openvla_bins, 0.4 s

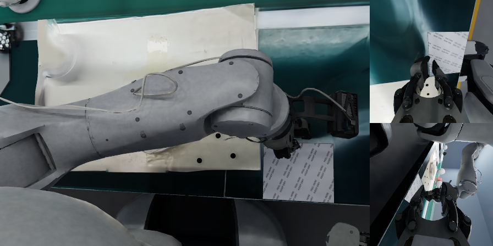R 233 185 566, -89 -16 43, -39 -23 -89, 40. L 202 34 662, 52 29 80, -10 96 -28, 5. Camera 721, -20 -16 -97

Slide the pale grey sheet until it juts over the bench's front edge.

138 129 174 125 138 124 85 129 129 142 126 127 124 10
